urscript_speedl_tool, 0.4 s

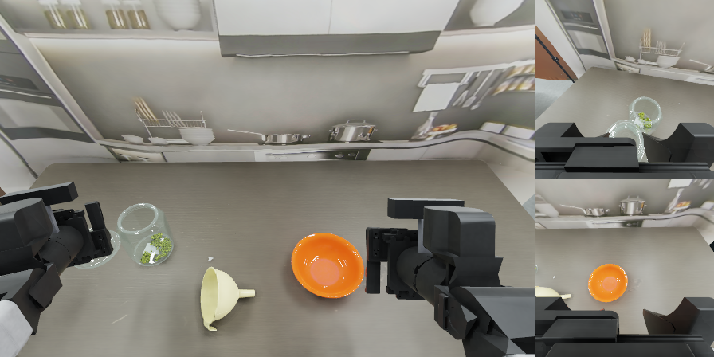R 213 471 246, 2 68 73, 100 0 -2, 74. L -357 491 329, -24 48 84, 96 0 27, 60. Camera 694, 0 69 72, 100 0 0

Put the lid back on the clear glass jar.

speedl(in_tool([0.000, 0.000, 0.000, 0.00, 0.00, 0.00]), a=5) # right
rq_move(0) # right
speedl(in_tool([0.036, 0.061, 0.019, -0.13, -0.13, 0.07]), a=5) # left
rq_move(191) # left
